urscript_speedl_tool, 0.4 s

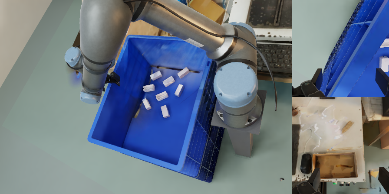R 649 447 472, 15 89 44, 95 0 -31, 87. L -573 926 517, 0 100 0, 99 1 16, 82. Camera 864, -35 85 40, 92 38 0

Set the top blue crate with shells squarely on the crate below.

speedl(in_tool([0.000, 0.000, 0.000, 0.00, 0.00, 0.00]), a=5) # right
rq_move(0) # right
speedl(in_tool([-0.001, -0.001, -0.148, 0.00, 0.00, 0.00]), a=5) # left
rq_move(0) # left
